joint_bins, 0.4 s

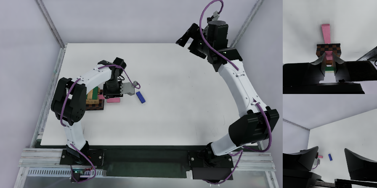R joints 12 89 91 -29 -6 34, 444 -175 327, 84 28 -46, 0 -85 -53, 92. L joints -24 107 78 -60 -3 63, 315 209 72, 1 4 -100, -100 -5 -1, 24. Camera -157 15 945, 49 1 -87, 2 -100 -1

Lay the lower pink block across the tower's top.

128 128 128 128 128 128 255 128 129 130 127 129 130 62
